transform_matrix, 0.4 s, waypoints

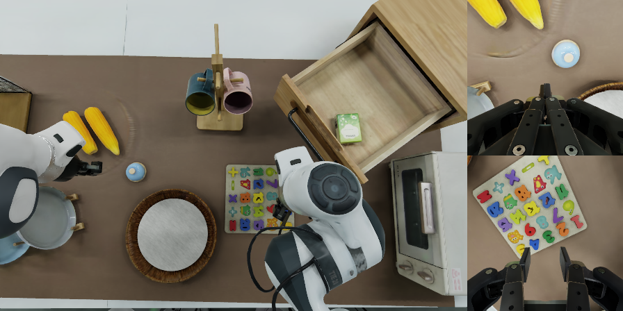R 481 -149 180, -2 0 -100, 87 -49 -2, 40. L 536 366 180, -4 -1 -100, 2 -100 1, 0. Camera 481 -15 859, 15 0 -99, 1 -100 0
right matrix: 0.486 0.874 -0.024 0.481 0.874 -0.486 0.002 -0.149 -0.011 -0.022 -1.000 0.180; gripper: 0.040
left matrix: 0.999 0.025 -0.036 0.536 0.024 -1.000 -0.008 0.366 -0.037 0.007 -0.999 0.180; gripper: 0.000

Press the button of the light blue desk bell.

right matrix: 0.856 0.517 -0.012 0.488 0.517 -0.856 -0.001 -0.222 -0.010 -0.006 -1.000 0.298
left matrix: 0.990 -0.139 -0.005 0.551 -0.139 -0.990 -0.005 0.343 -0.004 0.005 -1.000 0.106
